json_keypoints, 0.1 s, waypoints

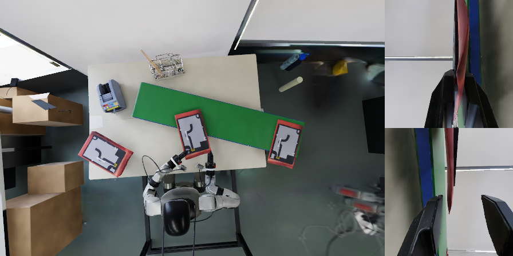R 238 -191 130, 100 -8 -1, 1 0 100, 40. L 255 -50 125, 57 -82 -5, -4 4 -100, 7. Camera 338 -84 1199, 6 -1 -100, -8 -100 0
{"right": {"points": [118.3, -181.2, 130.9, 237.7, -191.3, 100.2, 238.1, -191.5, 160.1]}, "left": {"points": [186.8, 48.5, 131.5, 254.9, -49.2, 111.5, 255.9, -50.3, 138.4]}}

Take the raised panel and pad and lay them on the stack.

{"right": {"points": [91.7, -223.5, 127.8, 207.7, -254.1, 98.0, 207.7, -254.4, 157.6]}, "left": {"points": [160.8, 108.5, 152.8, 238.2, 17.1, 140.3, 238.5, 16.9, 160.3]}}
